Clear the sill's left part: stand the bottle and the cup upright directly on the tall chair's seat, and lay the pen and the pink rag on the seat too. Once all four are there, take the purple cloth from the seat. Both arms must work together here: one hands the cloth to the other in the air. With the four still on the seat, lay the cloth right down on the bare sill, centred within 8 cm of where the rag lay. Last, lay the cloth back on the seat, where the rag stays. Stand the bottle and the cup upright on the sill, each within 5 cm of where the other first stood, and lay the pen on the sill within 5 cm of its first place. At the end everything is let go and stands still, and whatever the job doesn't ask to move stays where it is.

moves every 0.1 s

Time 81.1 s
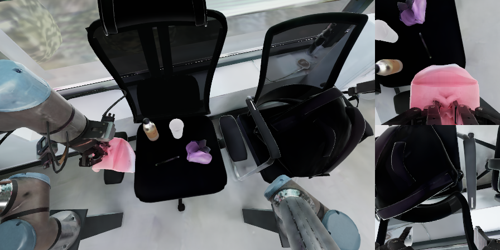C562 R635589330500588548400502496087 L438619288500600500497500400020

L603565501
L611580493
L580561493
L589577485500499500490
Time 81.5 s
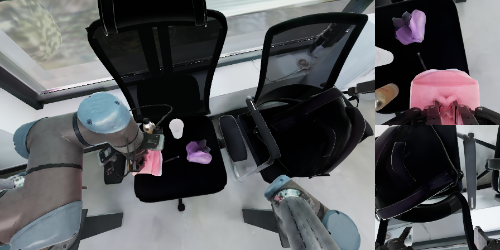C562 R635589330500588548400502496087 L464636288500600500497500400020

L593590478
L575575480
L574583475
L566583473
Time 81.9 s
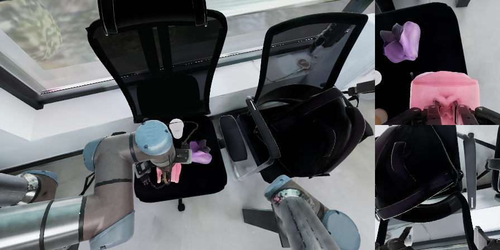C562 R635589330500588548400502496087 L486657284500600500498500400020

L559579472
L546565476
L531545482
L518527489
